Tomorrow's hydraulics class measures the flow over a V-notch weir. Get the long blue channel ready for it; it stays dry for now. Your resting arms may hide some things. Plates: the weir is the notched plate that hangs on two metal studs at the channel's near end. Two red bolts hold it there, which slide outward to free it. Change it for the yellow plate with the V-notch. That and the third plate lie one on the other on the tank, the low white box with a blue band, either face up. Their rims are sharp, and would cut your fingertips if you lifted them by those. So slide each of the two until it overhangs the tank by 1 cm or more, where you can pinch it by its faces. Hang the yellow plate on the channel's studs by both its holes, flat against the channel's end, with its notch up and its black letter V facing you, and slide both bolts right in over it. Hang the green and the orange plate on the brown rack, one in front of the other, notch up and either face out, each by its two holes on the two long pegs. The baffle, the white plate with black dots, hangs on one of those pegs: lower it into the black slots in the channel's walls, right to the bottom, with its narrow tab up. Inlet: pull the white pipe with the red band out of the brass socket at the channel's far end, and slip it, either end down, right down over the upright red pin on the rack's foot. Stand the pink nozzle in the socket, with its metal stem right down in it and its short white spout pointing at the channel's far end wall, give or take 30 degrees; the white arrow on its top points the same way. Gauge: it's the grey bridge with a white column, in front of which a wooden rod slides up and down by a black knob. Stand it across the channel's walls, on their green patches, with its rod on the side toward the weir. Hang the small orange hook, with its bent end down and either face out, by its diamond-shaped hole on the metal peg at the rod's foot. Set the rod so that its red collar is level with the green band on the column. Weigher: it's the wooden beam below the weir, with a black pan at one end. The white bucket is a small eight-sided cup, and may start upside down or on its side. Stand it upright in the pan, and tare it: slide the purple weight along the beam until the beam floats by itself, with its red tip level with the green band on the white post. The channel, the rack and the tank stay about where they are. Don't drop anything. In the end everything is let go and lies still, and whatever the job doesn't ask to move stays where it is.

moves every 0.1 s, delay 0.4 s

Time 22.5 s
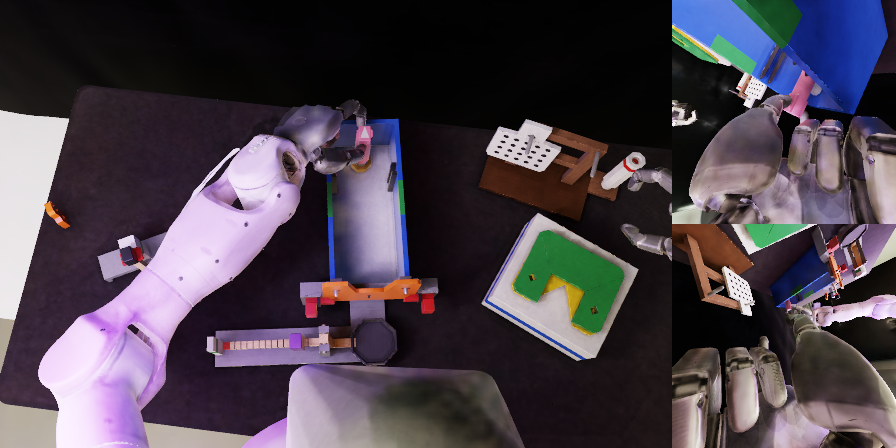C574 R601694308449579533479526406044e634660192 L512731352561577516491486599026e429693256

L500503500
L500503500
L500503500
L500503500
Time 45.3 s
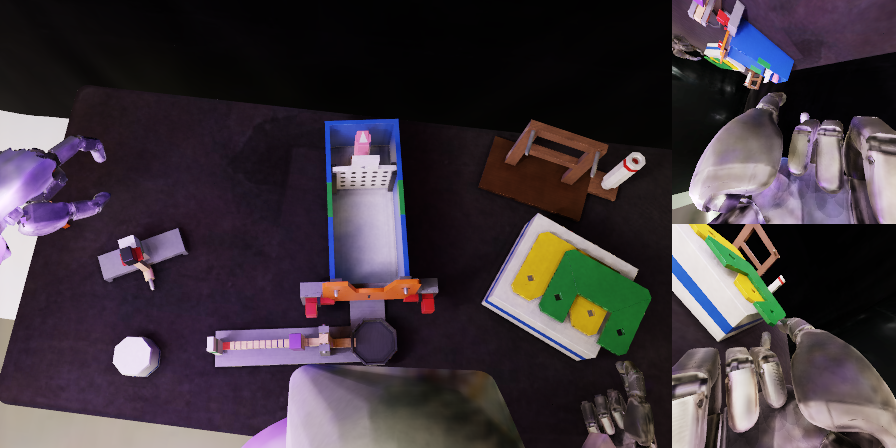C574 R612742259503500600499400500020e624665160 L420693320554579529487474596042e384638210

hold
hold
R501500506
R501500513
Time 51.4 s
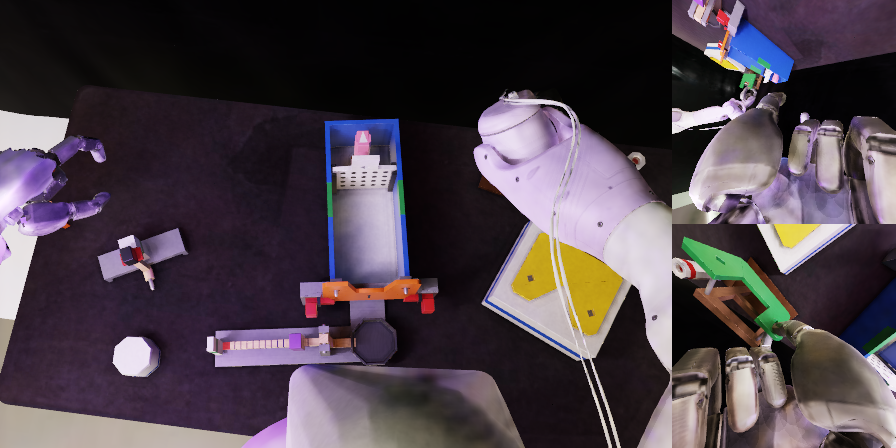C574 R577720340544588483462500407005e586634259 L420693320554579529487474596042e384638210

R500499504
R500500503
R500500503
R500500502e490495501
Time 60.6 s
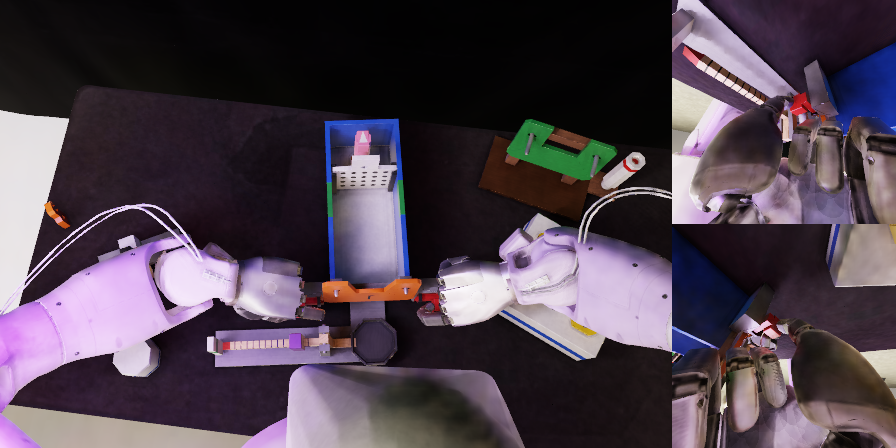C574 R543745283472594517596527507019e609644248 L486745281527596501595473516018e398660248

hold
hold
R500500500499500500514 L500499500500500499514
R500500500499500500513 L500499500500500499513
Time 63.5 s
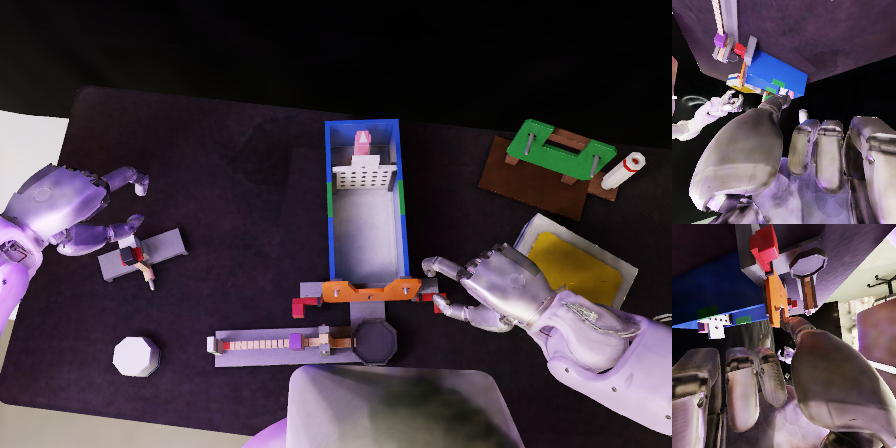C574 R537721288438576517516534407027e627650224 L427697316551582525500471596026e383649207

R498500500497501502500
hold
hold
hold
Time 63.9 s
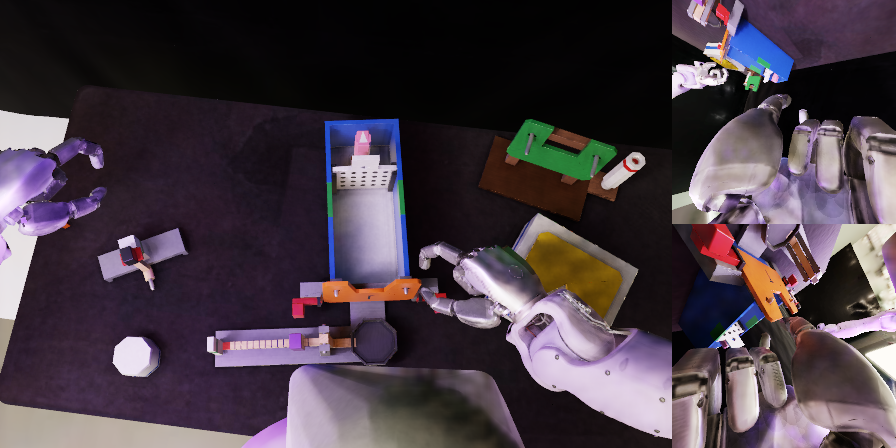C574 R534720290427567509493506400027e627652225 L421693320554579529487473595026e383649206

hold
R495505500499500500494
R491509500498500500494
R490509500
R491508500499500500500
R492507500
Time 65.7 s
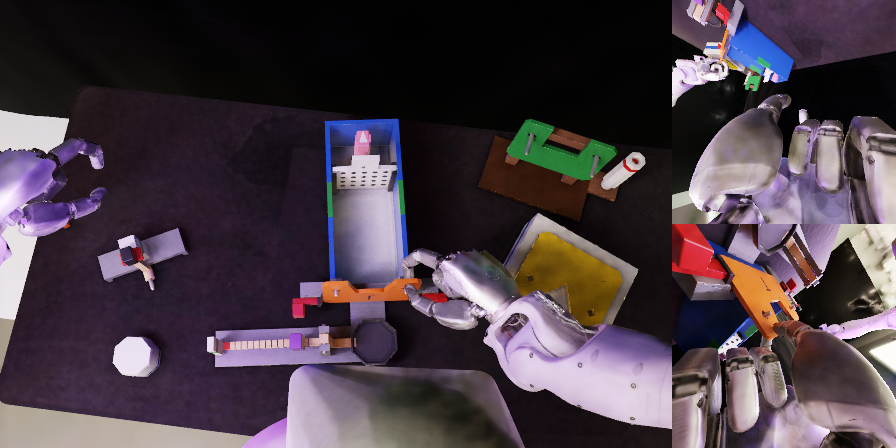C574 R527726290426567507493503400006e623654233 L421693320554579529487473595026e383649206

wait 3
R501499498
R502497496
R502497490
R501499486
R501499486
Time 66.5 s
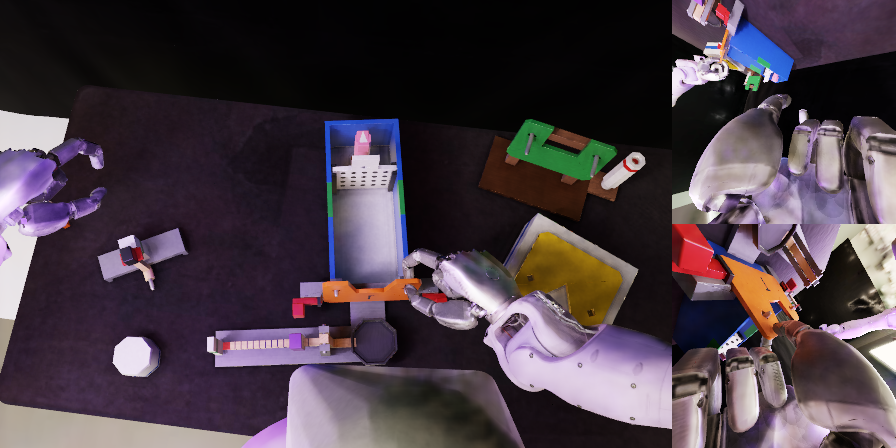C574 R527726289426567508493504400006e623654232 L421693320554579529487473595026e383649206

R501498487
R501489492
R501480497
R504470502502500500497
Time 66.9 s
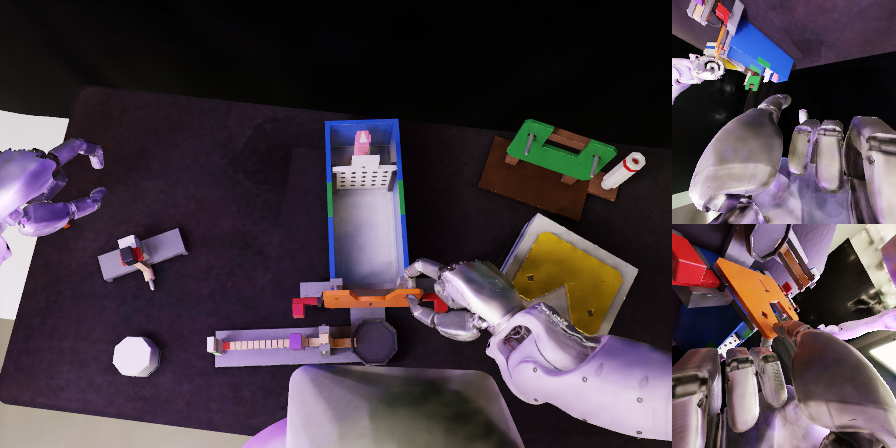C574 R528725284427567508493504400006e625654229 L421693320554579529487473595026e383649206

R507463505504501501497
R523465519513505503497
R538469532521508505497
R546471539525510506497
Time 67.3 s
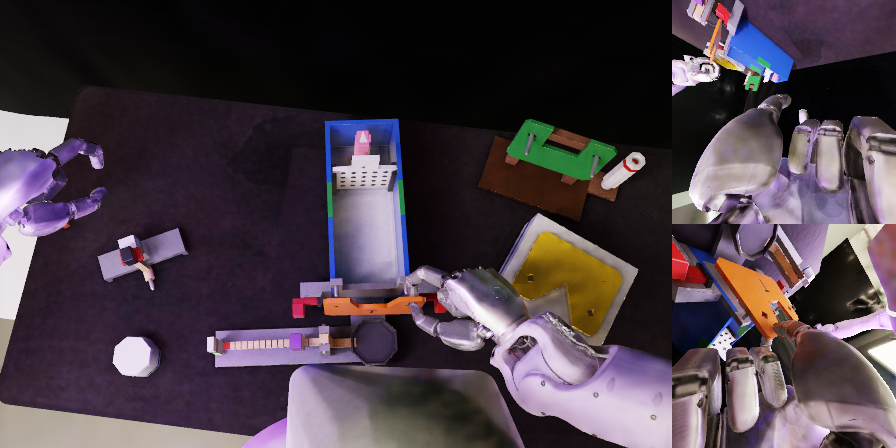C574 R528717282427567508493505400006e628652223 L421693320554579529487473595026e383649206

R548472541526510506496
R551483540519509504495
R552493537512508502496e502509493
R552508534501507500500e501507496
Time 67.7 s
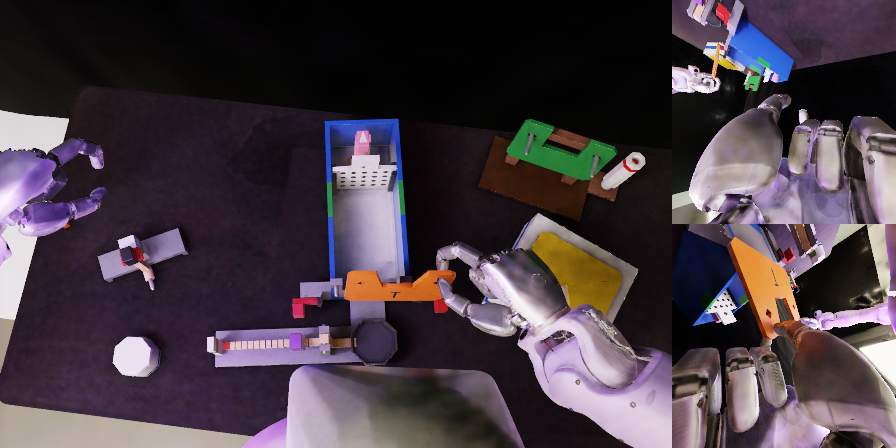C574 R542703292425558532483530406007e632653212 L421693320554579529487473595026e383649206

R552520531491506498500
R550524530488505498500
R550525530488505498498
R549525530488505498498
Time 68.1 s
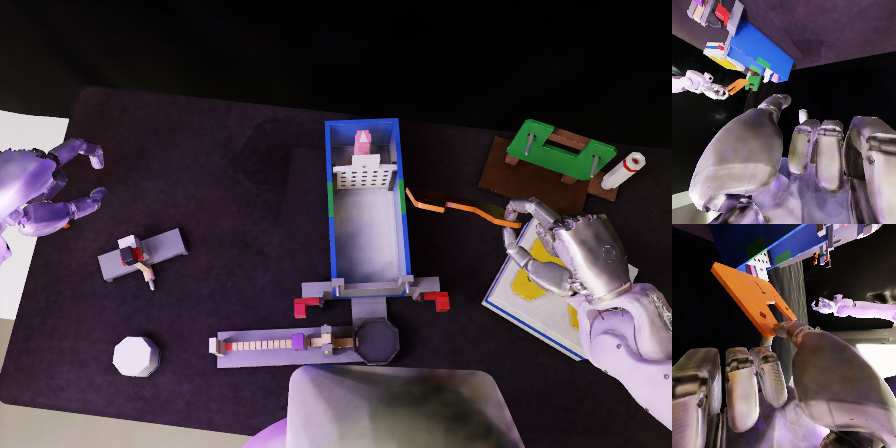C574 R565701308429549550471545415004e632656209 L421693320554579529487473595026e383649206

R550525530488505498498
R541522527490504498498
R533520524492503498498
R516511513496501499498
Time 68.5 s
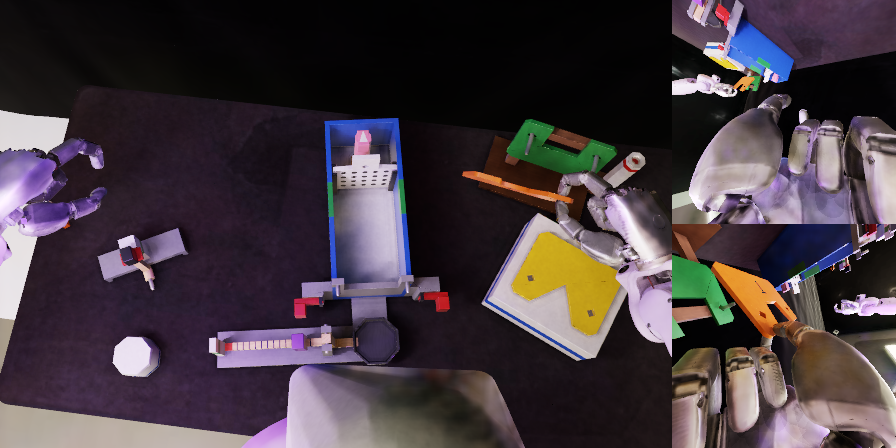C574 R588711320434560546465530411004e631656214 L421693320554579529487473595026e383649206

R502503503
hold
Re501504497
Re501504497
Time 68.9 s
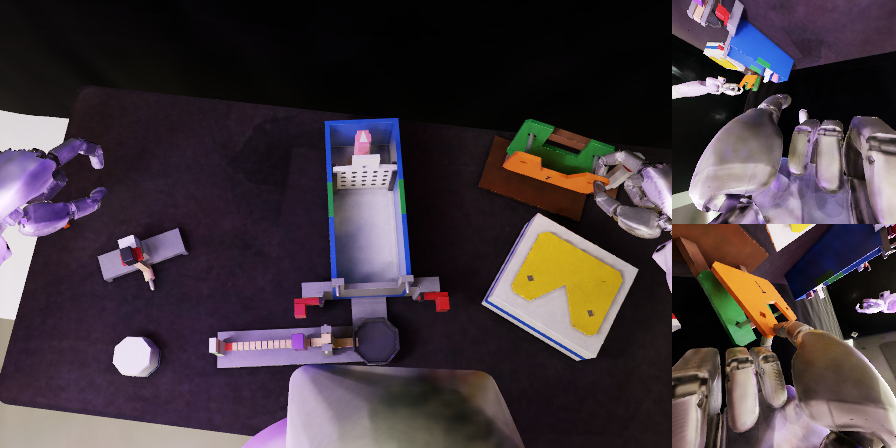C574 R602719329438566542461520410004e629657221 L421693320554579529487473595026e383649206

hold
hold
hold
R501500501499502502498
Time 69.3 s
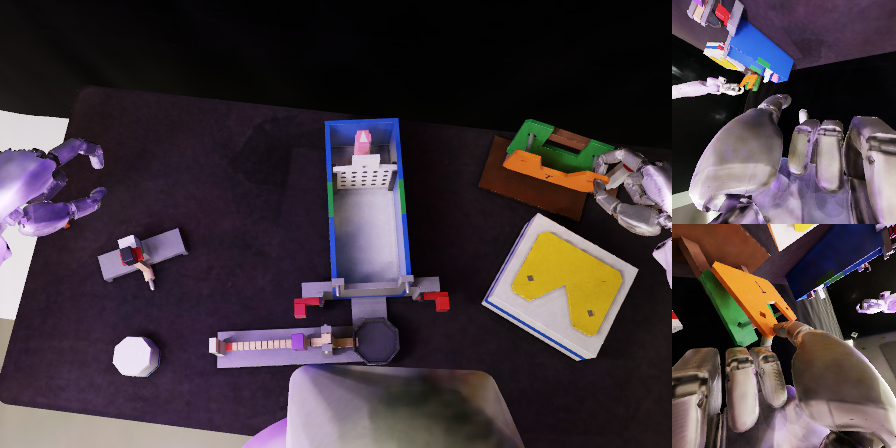C574 R602719329437566542461520410004e628657222 L421693320554579529487473595026e383649206

R501500503498503504498
R500500503499502503498
R500500503
R501499503
R501499503
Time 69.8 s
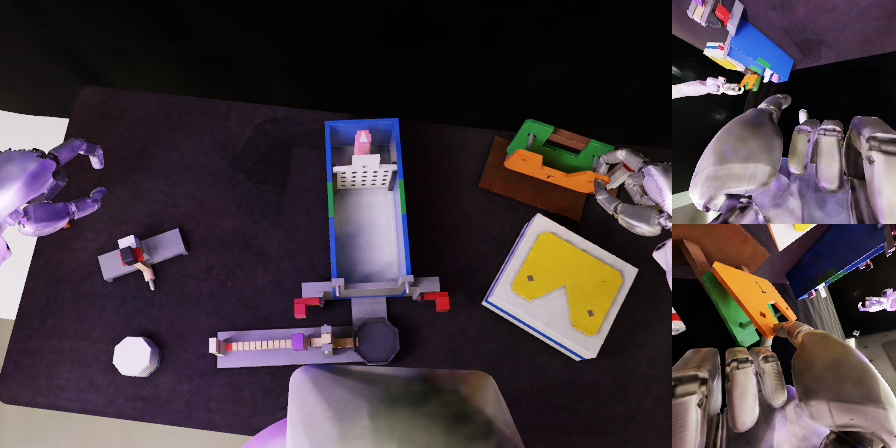C574 R602719329436565542459518411004e628658222 L421693320554579529487473595026e383649206

R501500503
R500500502
R500500502e500506499
R501500503e500507499
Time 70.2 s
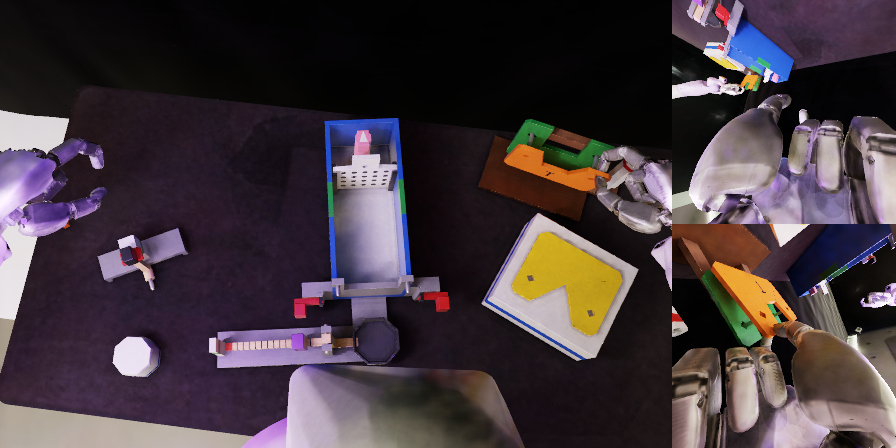C574 R602719331436564543458518411004e628658223 L421693320554579529487473595026e383649206

R502501503
R500500503
R500500502
R501500502
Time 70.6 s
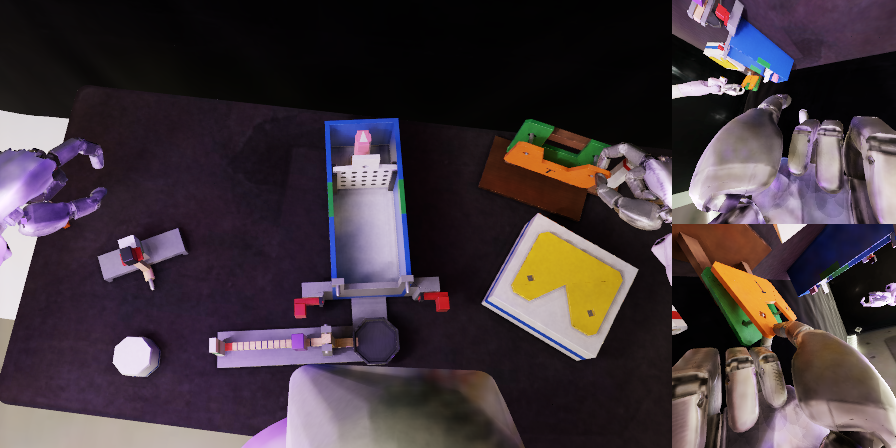C574 R603719332436564543458518411004e628659223 L421693320554579529487473595026e383649206

R501500503
R501500503
R501500503
R501500503
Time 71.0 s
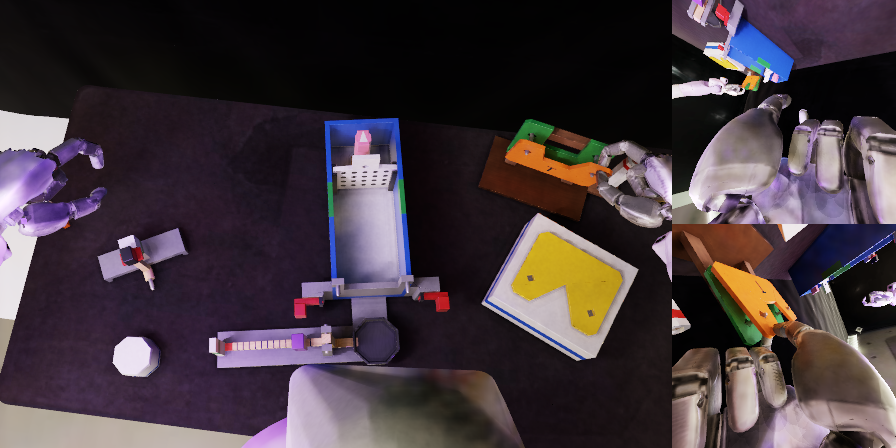C574 R603719333436564543458518411004e628660224 L421693320554579529487473595026e383649206

Re500505498
Re501505497
hold
hold
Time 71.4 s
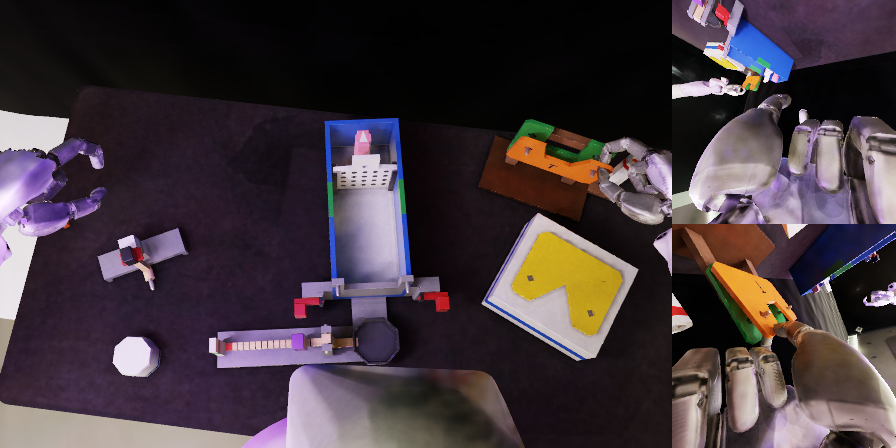C574 R604719334436564543458518411004e627661225 L421693320554579529487473595026e383649206

hold
R500500500500500500514
R500500500500500500512
R500500500500500500508
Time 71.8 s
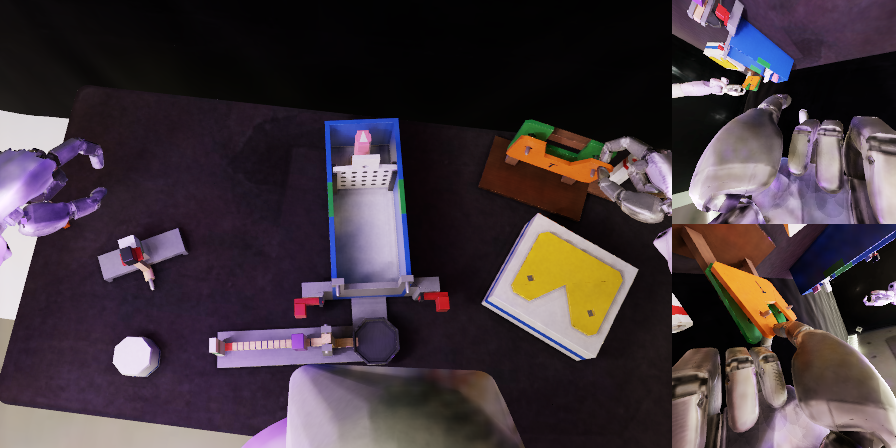C574 R604719334436564543458518411004e627662224 L421693320554579529487473595026e383649206

hold
hold
hold
hold
R506494496 L495518498502508511516
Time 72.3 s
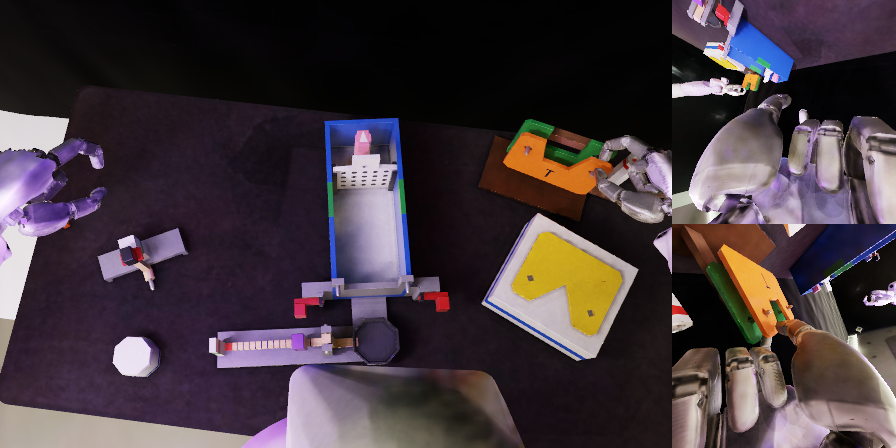C574 R604719334436564543458518411012e627662224 L421693320554579529487473595026e383649206

R511489493 L489536497504516522516
R512482487500499498500 L488541496503518524509
R510477481500498496500 L489540495503517524500
R500468468501495491500 L489539493503517525500
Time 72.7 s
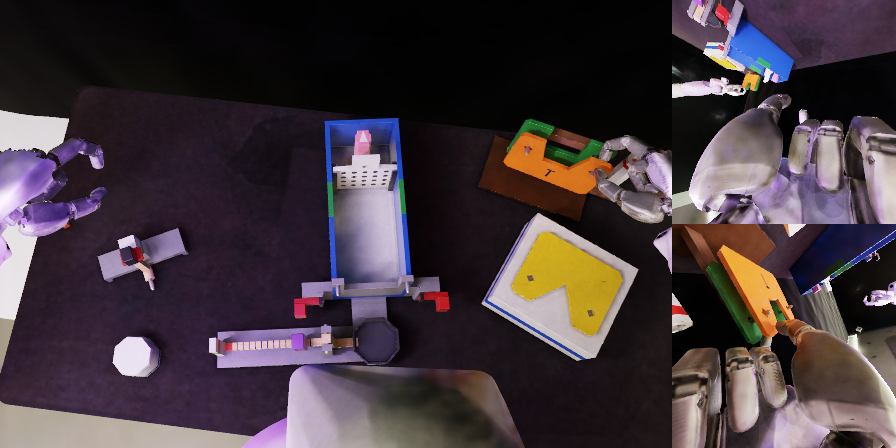C574 R605718333436564542458517411012e628661222 L419696320550582528493471595034e383649208

R490461457501492487500 L489537491503517525500
R488458454501491486500 L494532489503519523500
R488458454501491485500 L499529488503521522500
R494475474501495492500 L506524487503523520500
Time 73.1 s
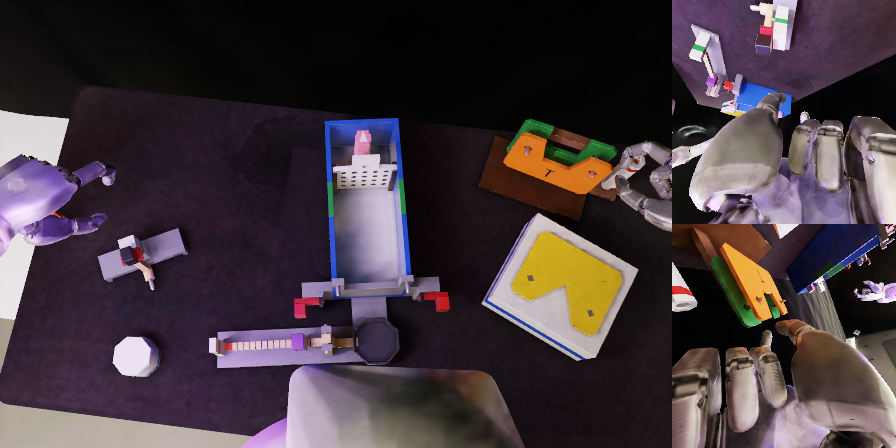C574 R606709324439569539464520409012e631659211 L414713317524594524530469590041e384648214

R500493494 L511520487502525518500
L512519487502525517500
L512520487502525517500
L507511492501514510500
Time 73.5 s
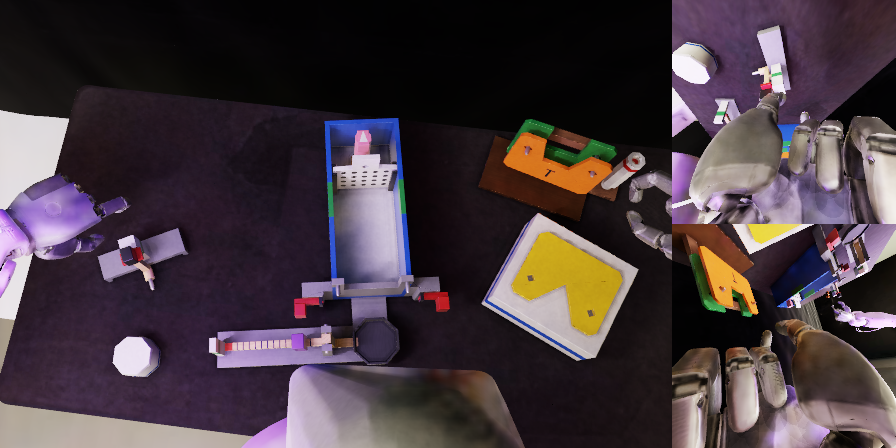C574 R601694308449579533479526406012e634660193 L413726312499596527565480574041e384648217

L502502498500503502500
hold
hold
hold
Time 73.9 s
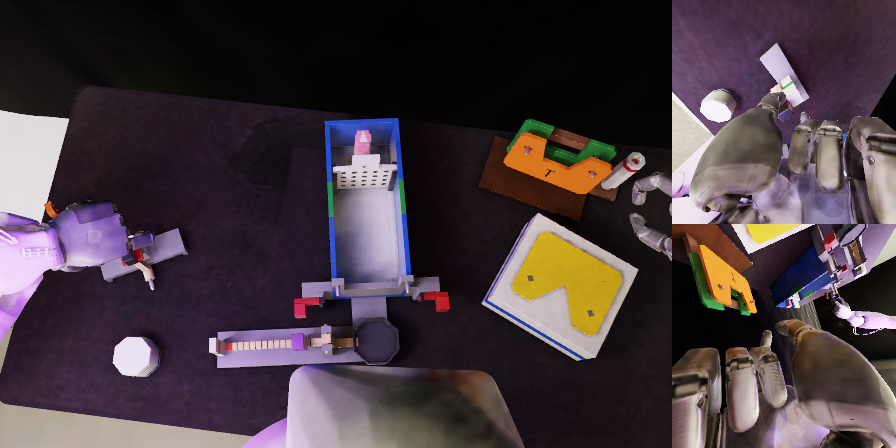C574 R601694308449579533479526406012e633660192 L417733307488594532587494549041e385648220

hold
L499506502
L498512504
L499514504
L499512504
L499511504
L499510503
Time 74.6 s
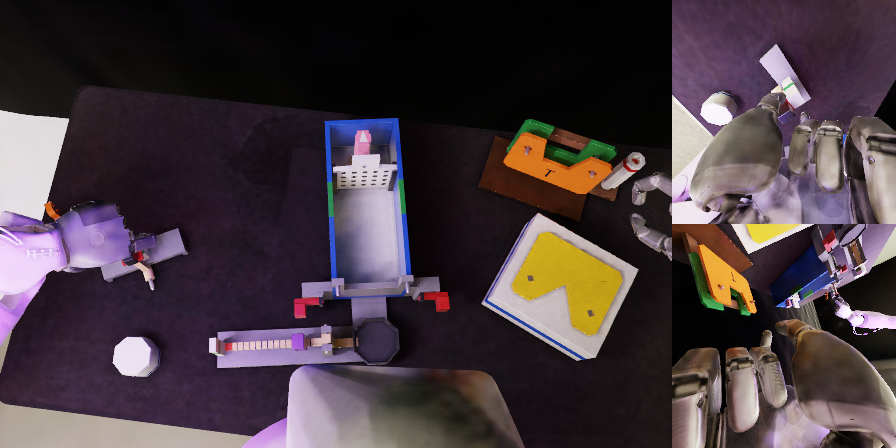C574 R601694308449579533479526406012e633660192 L417736308488594532587494549042e385649222

L500506502
L500502500
hold
hold
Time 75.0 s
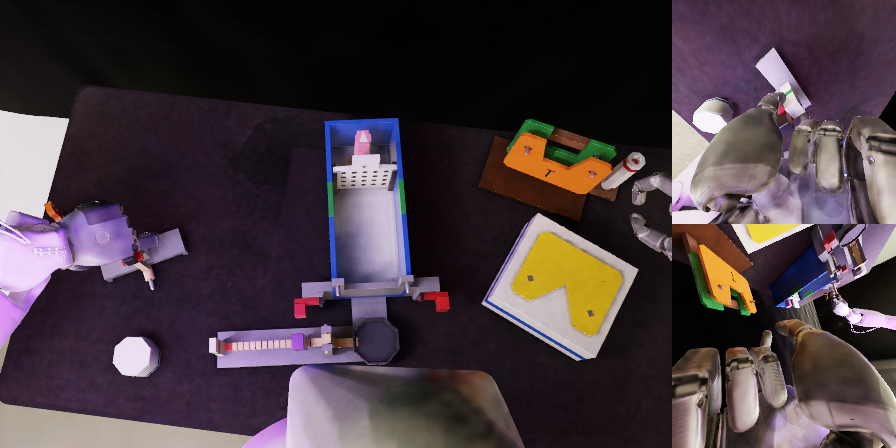C574 R601694308449579533479526406012e633660192 L416740309488594532587494549042e386649225

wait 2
L500500500500500500469
L500500500500500500469
L500500500500500500487
L500501500500500500489
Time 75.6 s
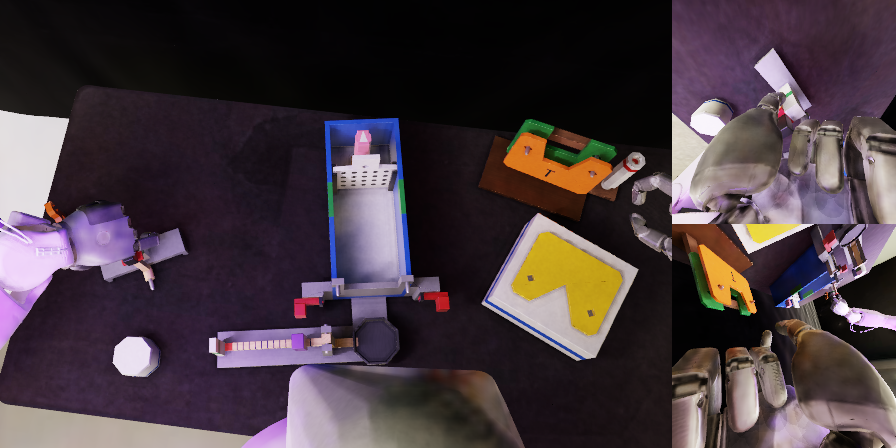C574 R601694308449579533479526406012e633660192 L416741309488594532587494549042e386649226

L500501500500500500489
L500500500500500500489
L500490500
L500479500
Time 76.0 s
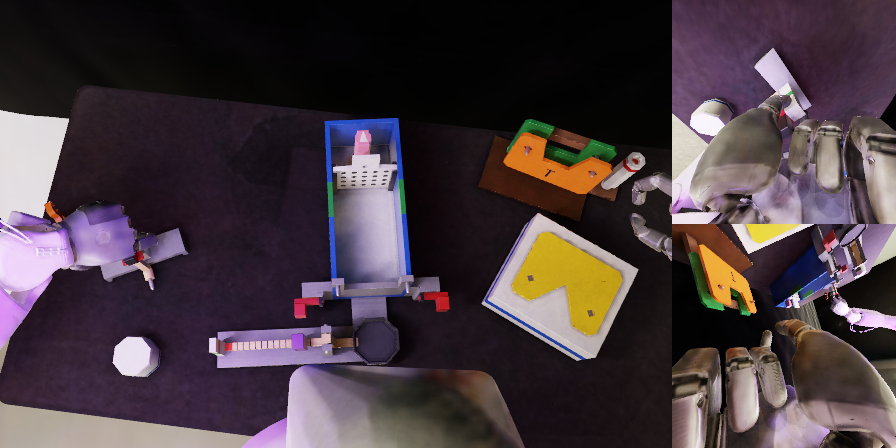C574 R601694308449579533479526406012e633660192 L416741309488594532587494549025e386649225

L512470503
L523467505501500498490
L541469508501500496490
L555473509501500495490
L560475510502501495490
L559475510502501495490
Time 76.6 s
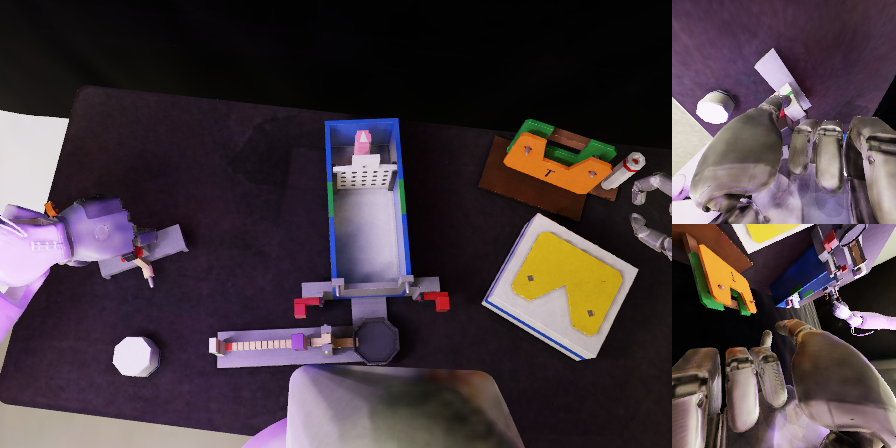C574 R601694308449579533479526406012e633660192 L421730310489594532587493549025e386648223

L560475511501501496490
L560476511501502496490
L561480512501504498490e517484537
L562484514501506500490e524481544
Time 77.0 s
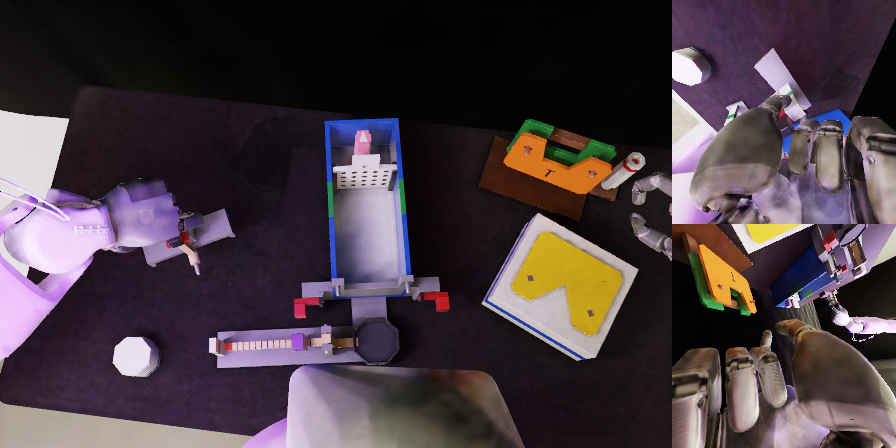C574 R601694308449579533479526406012e633660192 L445719312496594534586486548025e387646228

L563486516501509503490
L563491516500511505490
L564492517500512505490
L564492517499512505490
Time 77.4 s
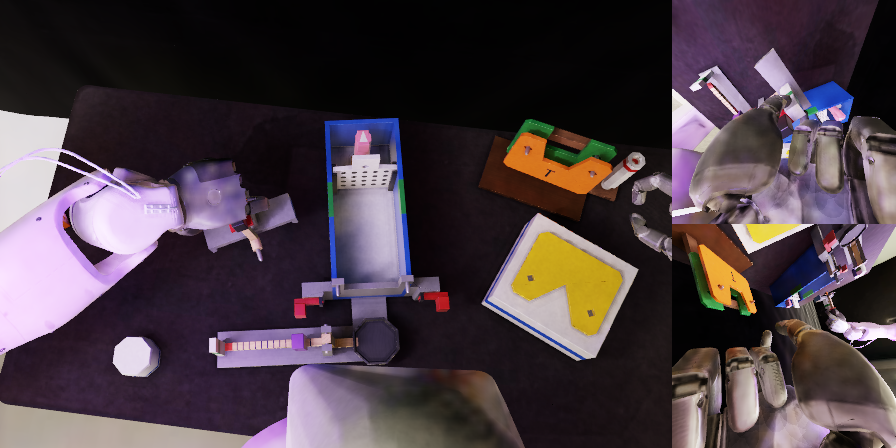C574 R601694308449579533479526406012e633660192 L471711317501594534588483544025e396642243

L564493516499511505490
L564494515500511505490
L537505508500507502490e538493519
L511516501e516496507
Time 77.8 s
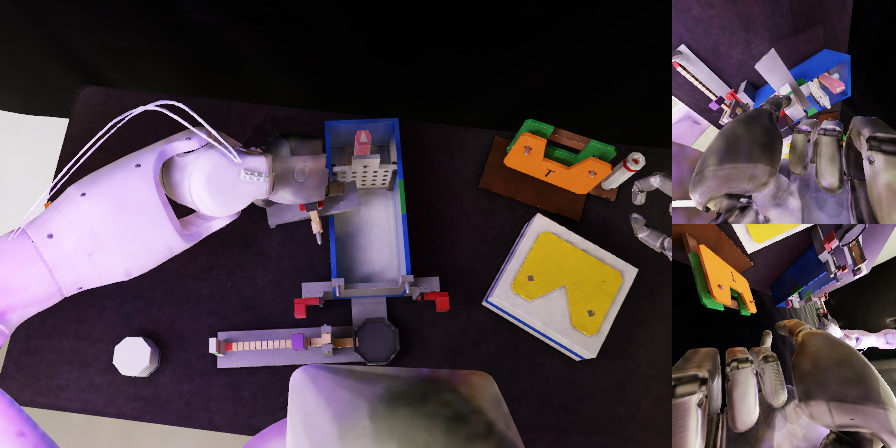C574 R601694308449579533479526406012e633660192 L498707323499594534595490529025e413637260

L500510501
L502502500
hold
hold
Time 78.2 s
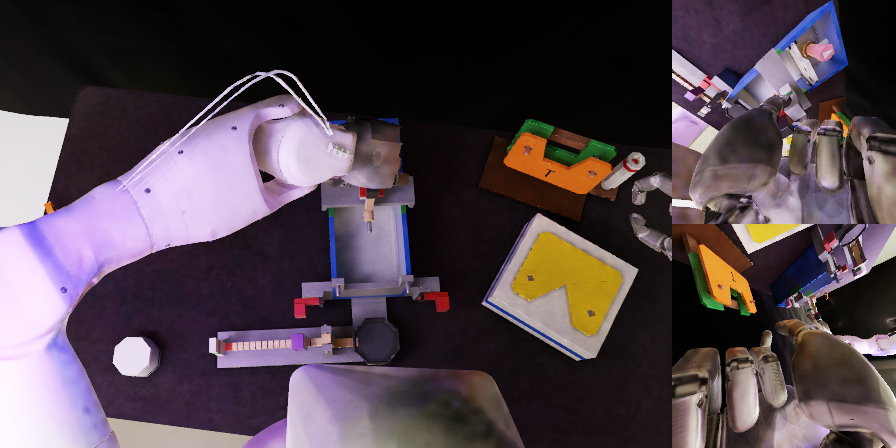C574 R601694308449579533479526406012e633660192 L513709326499594534598494519025e429635270

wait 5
L500501500
L500502500
hold
L499502500499499500490
L499503500
L500503500e504494500
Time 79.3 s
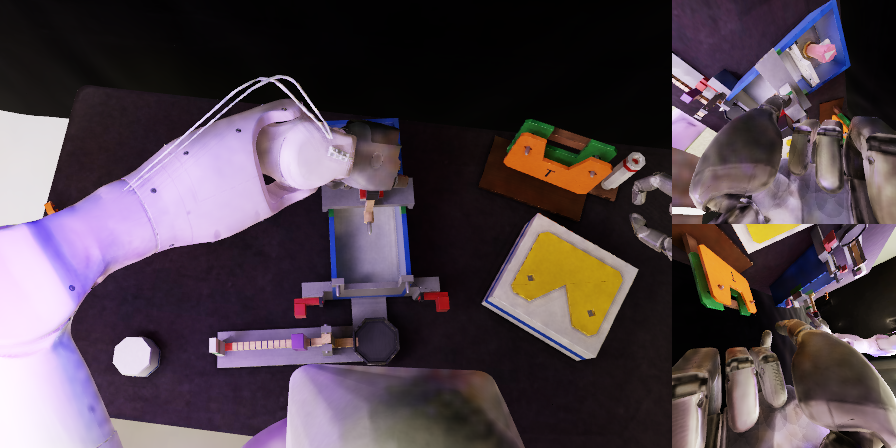C574 R601694308449579533479526406012e633660192 L514710326499594534598494519025e429635270

L500502500e505493500
L500502500
L500503500
L500503500
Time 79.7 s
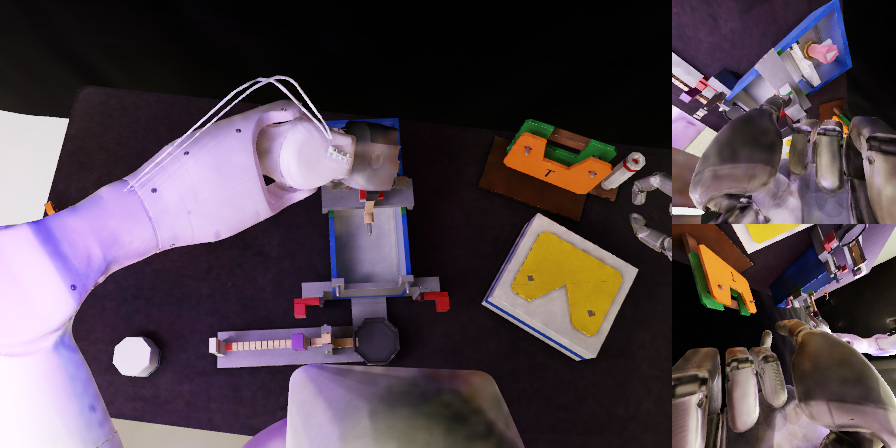C574 R601694308449579533479526406012e633660192 L514712326499594533598494520025e430635270

L500503500
L499503500
L499503500e504495500
L500503500e505494500
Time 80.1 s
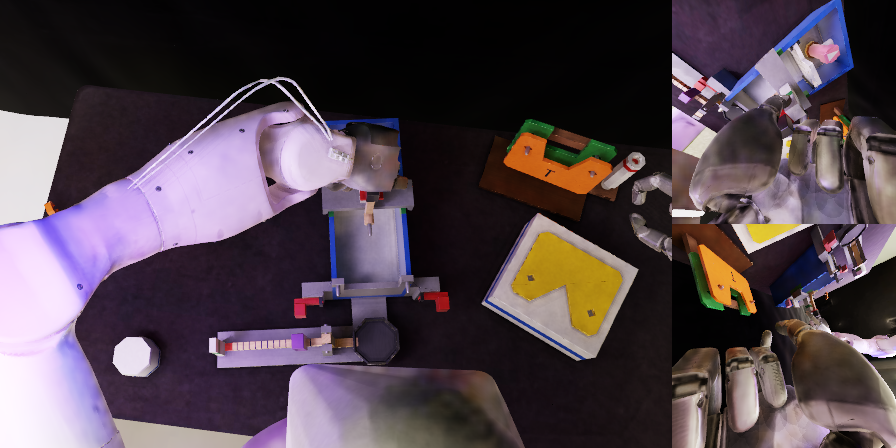C574 R601694308449579533479526406012e633660192 L514712326499594533598494520025e431634270

L501502500
L500503500
L499503500
L499503500
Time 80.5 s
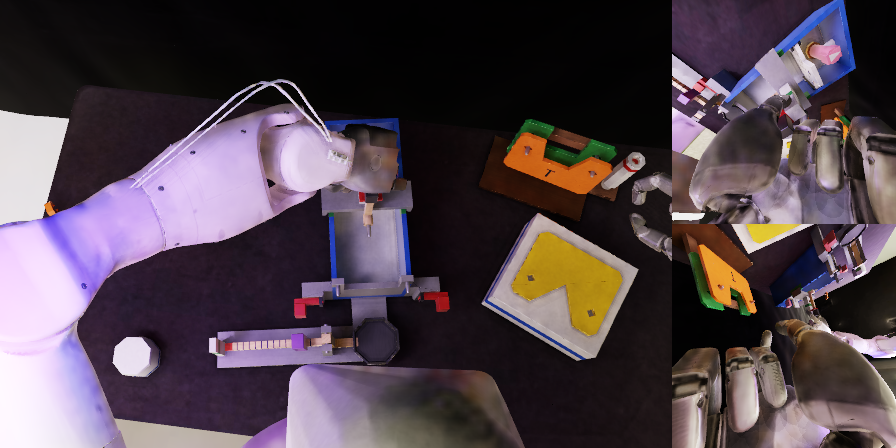C574 R601694308449579533479526406012e633660192 L514713326499594533598494520025e432634270

L500503500
L500503500
L499503500
L499503501e505495501
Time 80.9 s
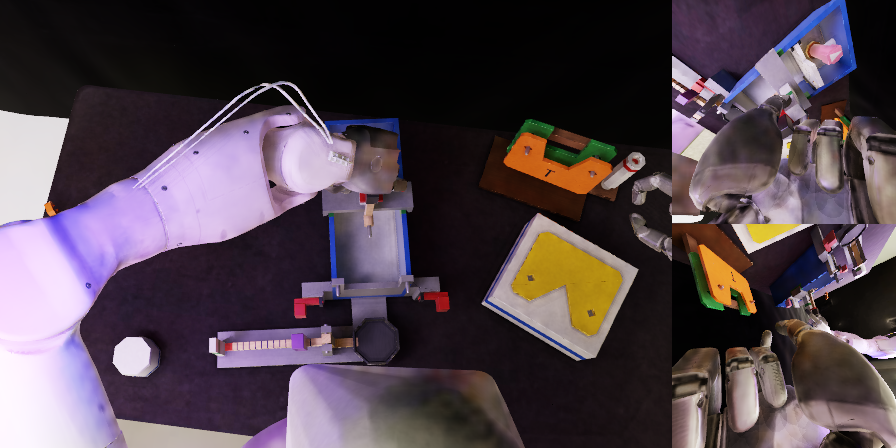C574 R601694308449579533479526406012e633660192 L514714326499594533598494520025e432633271

L500504500e505495501
L500500500
hold
hold
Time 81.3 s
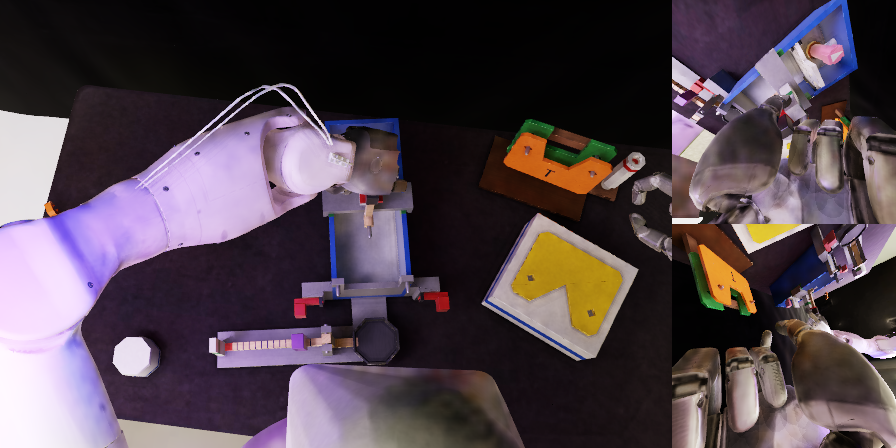C574 R601694308449579533479526406012e633660192 L514715326500594533598493520025e433633271

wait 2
L499500499500500500521
L499500499500500500521
L499500500500500500514
hold
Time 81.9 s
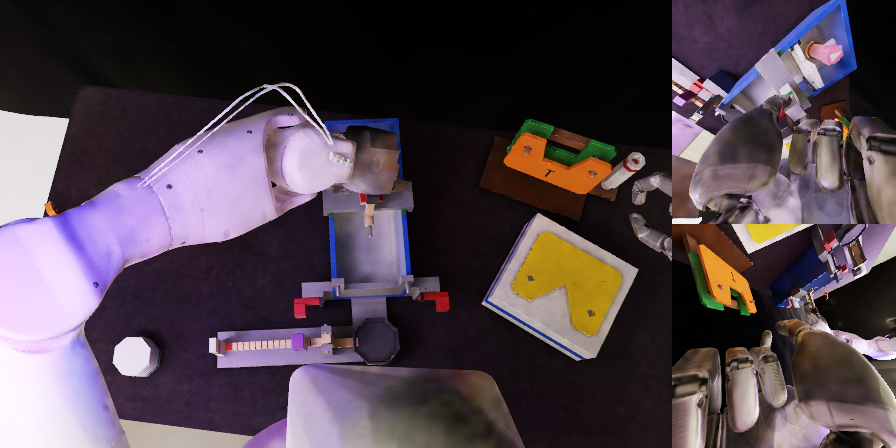C574 R601694308449579533479526406012e633660192 L514715326499594533598493520025e434632271

hold
hold
hold
hold
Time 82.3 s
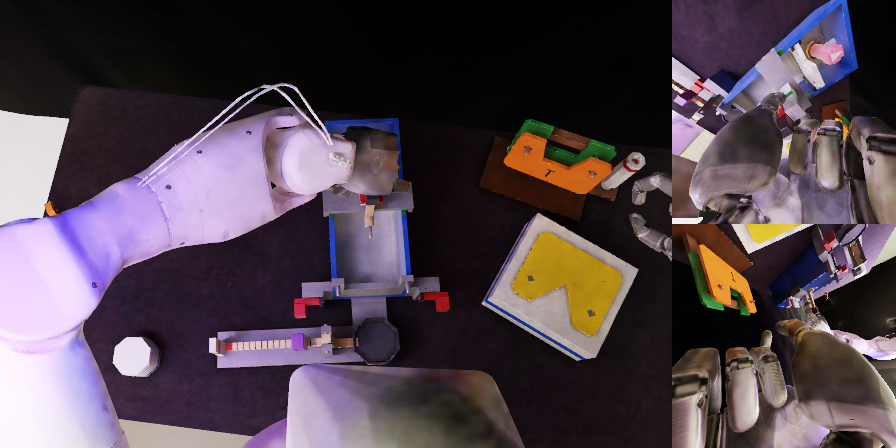C574 R601694308449579533479526406012e633660192 L514715326499594533598493520041e433632270

hold
L501492497
L501484494
L501481494
L500481493
L500488496
L500497499
hold
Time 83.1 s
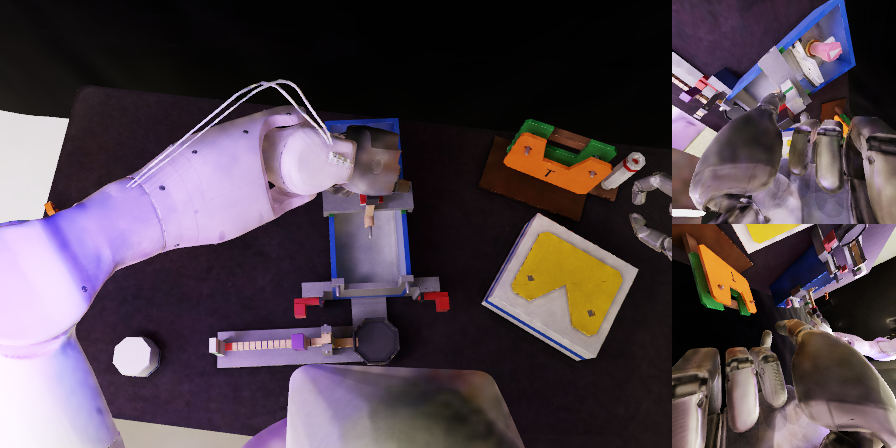C574 R601694308449579533479526406012e633660192 L514710324499594533598494520041e432630269

hold
L477504514501493499484
L454508528501486499484
L445510533502483499493
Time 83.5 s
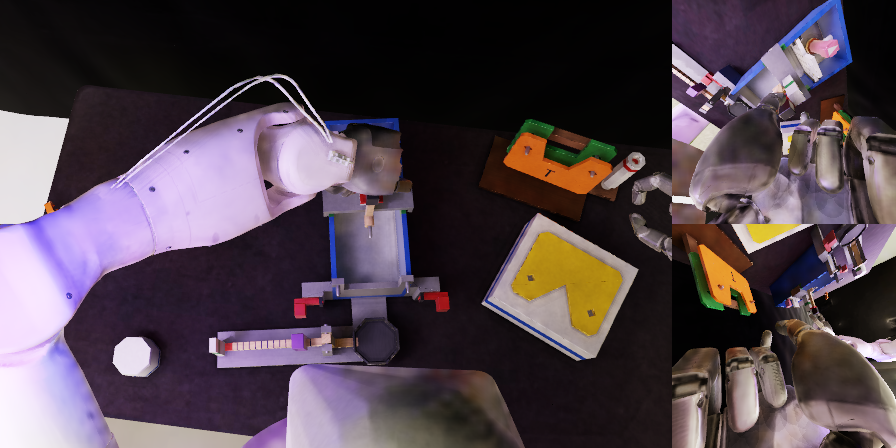C574 R601694308449579533479526406012e633660192 L514707323499594533598493520041e430628268

L445510532502484499500
L445510531501484500500
L446510531501484500500
L443513521501487500500
